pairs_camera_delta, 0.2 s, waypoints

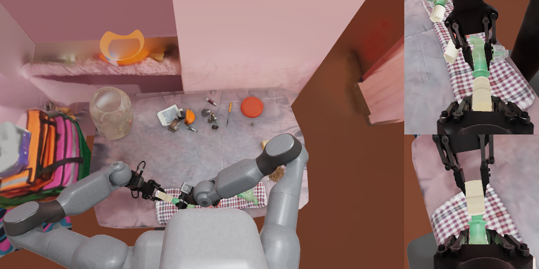R -119 327 1267, -44 33 83, 34 -80 50, 33. L -188 301 1266, 56 47 68, -33 88 -34, 35. Camera 1355, 1 -36 -93

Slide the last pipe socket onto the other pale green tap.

R: position x=+1 y=+0 z=+0 grip=-33 | L: position x=+1 y=+3 z=+7 rotation rx=-1.0 ry=+1.5 rz=-0.6 grip=-35
